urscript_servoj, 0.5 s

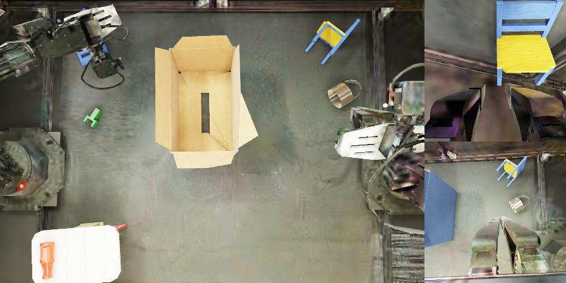R joints 11 -36 40 -42 87 101, 107 -267 245, 66 12 -74, 8 -99 -9, 0. L joints 48 7 31 45 47 83, 363 301 88, 52 24 -82, -42 91 0, 25. Camera -11 -10 848, 10 1 -99, 1 -100 -1
servoj([0.1855, -0.6212, 0.6908, -0.7332, 1.5120, 1.7684]) # right
rq_move(255) # right
servoj([0.8305, 0.1150, 0.5466, 0.7928, 0.8133, 1.4403]) # left
rq_move(132) # left

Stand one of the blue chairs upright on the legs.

servoj([0.8731, 0.1710, 0.5440, 0.8370, 0.7503, 1.4083]) # left
rq_move(128) # left
